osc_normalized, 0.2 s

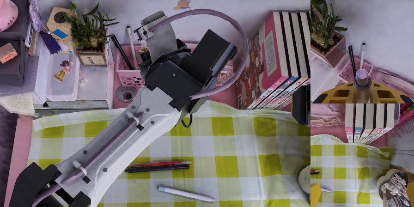R 274 -270 305, 44 3 -90, 1 -100 -3, 94. L 430 36 236, 78 39 -49, 48 -88 6, 10. Camera 61 31 813, 39 -1 -92, -2 -100 0

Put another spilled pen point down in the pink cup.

[0.000, 0.000, 0.000, 0.000, 0.000, 0.000, -1.00, 0.141, 0.066, -0.047, 0.083, -0.111, 0.026, 1.00]
